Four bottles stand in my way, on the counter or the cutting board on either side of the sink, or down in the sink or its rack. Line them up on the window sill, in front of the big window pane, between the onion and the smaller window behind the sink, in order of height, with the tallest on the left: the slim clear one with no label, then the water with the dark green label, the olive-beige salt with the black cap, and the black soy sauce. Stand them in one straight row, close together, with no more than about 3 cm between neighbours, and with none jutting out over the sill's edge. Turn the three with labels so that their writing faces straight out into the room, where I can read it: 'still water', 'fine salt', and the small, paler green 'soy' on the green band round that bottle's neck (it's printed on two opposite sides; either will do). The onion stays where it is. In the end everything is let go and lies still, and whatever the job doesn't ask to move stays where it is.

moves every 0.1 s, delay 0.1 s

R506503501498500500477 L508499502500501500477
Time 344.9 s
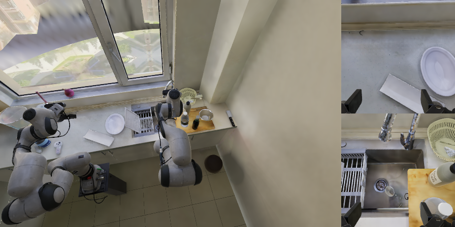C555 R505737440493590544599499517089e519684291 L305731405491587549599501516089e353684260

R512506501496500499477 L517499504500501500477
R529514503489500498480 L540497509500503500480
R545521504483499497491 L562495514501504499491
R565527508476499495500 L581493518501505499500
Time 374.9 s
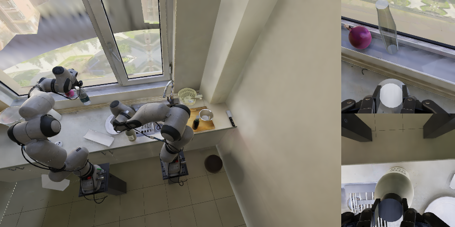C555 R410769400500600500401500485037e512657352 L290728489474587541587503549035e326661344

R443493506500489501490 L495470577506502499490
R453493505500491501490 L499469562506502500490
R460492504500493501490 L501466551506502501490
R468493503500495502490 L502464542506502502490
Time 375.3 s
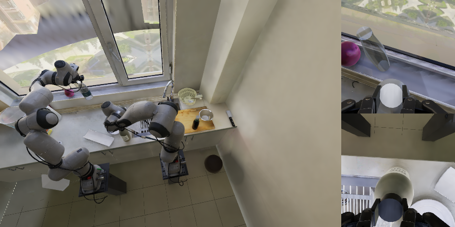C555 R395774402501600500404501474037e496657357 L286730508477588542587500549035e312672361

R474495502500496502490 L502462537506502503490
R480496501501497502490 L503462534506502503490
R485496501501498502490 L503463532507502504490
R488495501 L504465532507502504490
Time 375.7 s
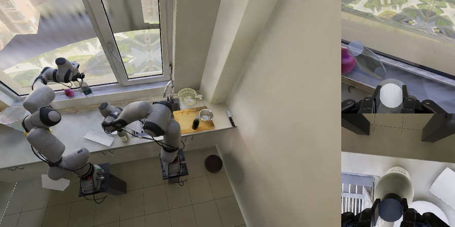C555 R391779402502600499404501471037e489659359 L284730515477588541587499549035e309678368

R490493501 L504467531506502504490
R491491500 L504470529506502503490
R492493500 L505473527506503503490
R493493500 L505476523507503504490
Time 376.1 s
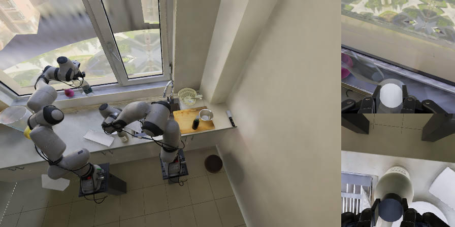C555 R390780402501600500404501471037e488659360 L284732520477588541587499550035e309683373

R493493499 L506479518506503504490
R494493499 L507483514506503504490
R494492499 L507487513506503503490
R494492499 L507489513506503503490
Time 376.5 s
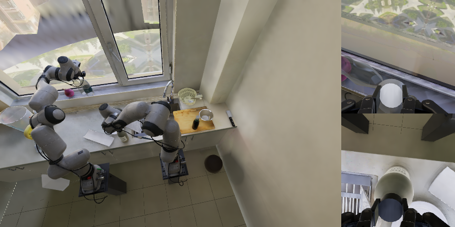C555 R390780402501600500404501470037e488659360 L283732521477588542587499550035e309684374

R494492499 L507491513506503503490
R494493499 L508491512506503503490
R496492499 L508491512505503503490
R497492500 L508491511505503503490
R498492502 L508491511505503503490
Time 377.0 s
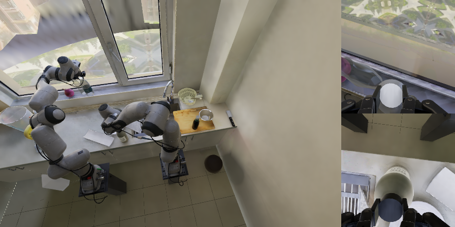C555 R388780402500600500405500470037e488659360 L283732522477587542587499549035e309684375

R499493502 L508491511505503503490
R500494502 L508491511505503503490
R501495500 L508491509504503503490
R502497499 L507491506503502502490
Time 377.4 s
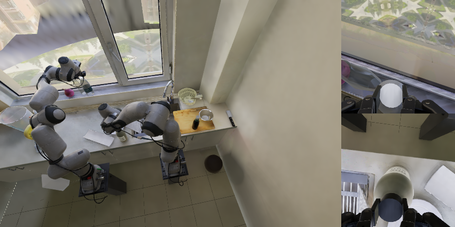C555 R387779402499600501405499470037e488659360 L283732523476586544588500548035e309684375

R503498498 L505491503
R504498498 L503491501
R504498498 L501491500
R503498499 L499491499
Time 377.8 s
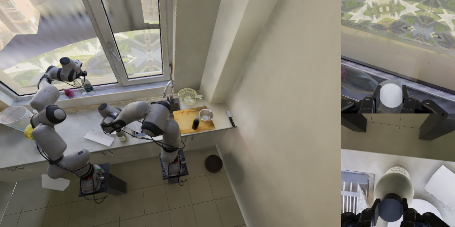C555 R388779402499600500405499470037e488659360 L285732525476585546588500547035e310684375

R502498499 L499491499
L499491499
L499491499
L499491498
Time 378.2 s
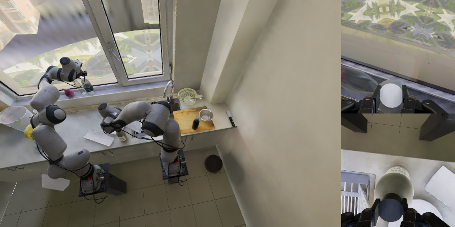C555 R388778402500600500405500470037e488659360 L285732525476585546588500547035e310684375

L499492498
L499495498
L499498498
L499501499
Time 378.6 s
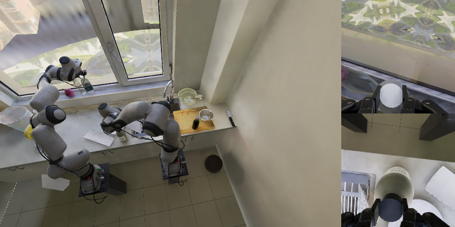C555 R388778402500600500405500470037e488659360 L285729525475585547588500547035e310684375

L499503499
L499503499
L499502499
L500502499
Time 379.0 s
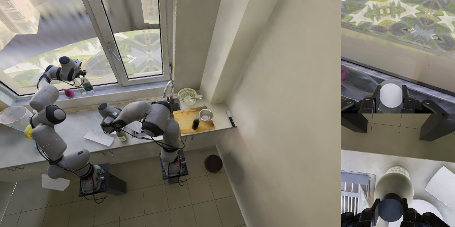C555 R388778402500600500405500470037e488659360 L285729524475585547588500547035e310684374

L501502499
L501502499
L501502499
hold
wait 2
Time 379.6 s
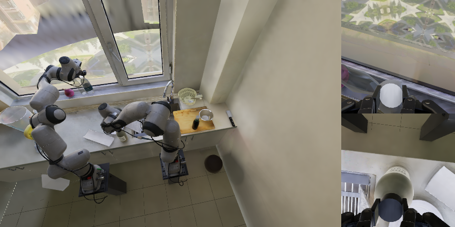C555 R388778402500600500405500470037e488659359 L285730524475585546588500547035e310684374

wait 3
R500504501 L500504501
R500508501 L500508502
R499509501 L500509502
R498509501 L500508502
R497507502 L500505502
R496506502 L500502502
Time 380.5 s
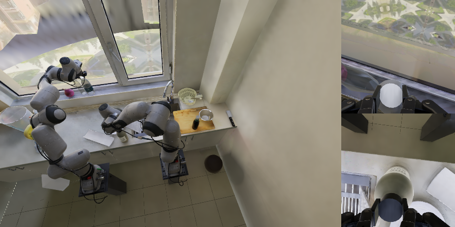C555 R389780402500600500405500470037e488659359 L285732524476586545588500547035e310684375

R496505502 L500501502
R496504503 L500501502
R496504502500500500529 L499501502502500500531
R497504502500500500529 L500502502502500500531
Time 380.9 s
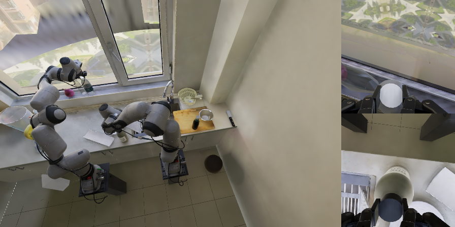C555 R389780402500600500405500470037e488659359 L285732524476586545588500547035e310684375

R497503502500500500529 L500501502502500500531
R499503501500500500520 L500503500500500500522
R500497501500500499510 L501500495499500500513
R501491500 L503495492
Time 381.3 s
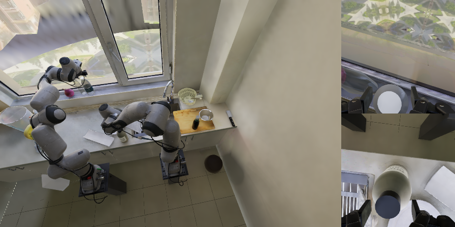C555 R388780402498600501405499470067e488659359 L285731525476585547588499547066e310684374

R502477501 L507483485
R505465500 L511473479
R518457501499503498500 L519471466
R531454503499506498500 L526474454
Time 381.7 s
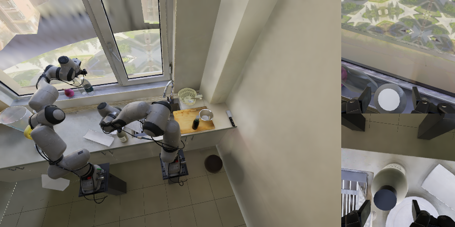C555 R386773403498600501405498470067e491658359 L287724523476584549588498547066e312680370

R557462507499512498500 L539489437497499501500
R578470509500518498500 L548502424497499501500
R597482511500522498500 L553517416497498502500
R609491511501524498500 L553528410497498503500
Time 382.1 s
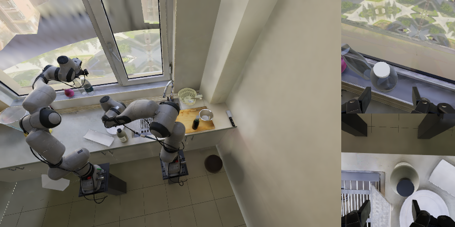C555 R398763406498600499402498481067e502657356 L300720511479585549589496545066e317670359

R614496510501525499500 L551533409498497504500
R614499508501526499500 L549533409499497504500
R613499507501526499500 L548530410500497504500
R611500506501526499500 L547527411500497505500
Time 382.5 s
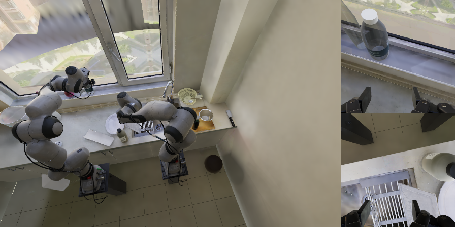C555 R432761414499600499400499509067e524659345 L321731486480586547589496546066e337659337

R609500506502526500500 L548523414501498505500
R607501506502526500500 L551520417502500505500
R606501505501525500500 L553518420502501504500e550514417
R604501505501525500500 L554517421503501504500e539519417
